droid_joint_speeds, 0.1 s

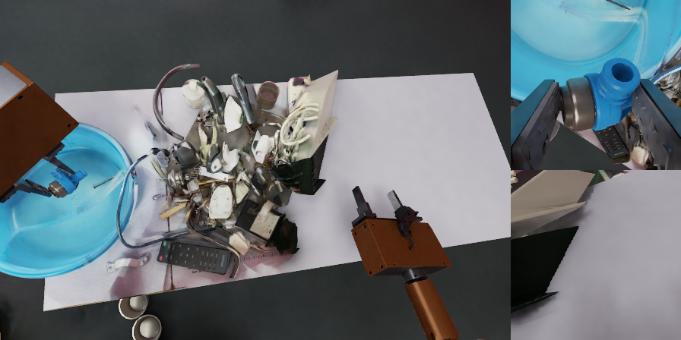R joints 107 -92 -57 -117 31 34 -2, 434 -475 88, 93 -3 -36, -14 -95 -28, 84. L joints -28 78 -17 -75 -85 96 -124, 499 62 193, -8 -9 -99, 71 -70 1, 32. Camera 366 -153 611, 26 -16 -95, -14 -98 13

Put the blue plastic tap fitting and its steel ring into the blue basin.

[0.00, 0.00, 0.00, 0.00, 0.00, 0.00, 0.00, 0.00, 0.39, -0.34, 0.08, -0.26, 0.24, -0.27, 0.14, 0.68]
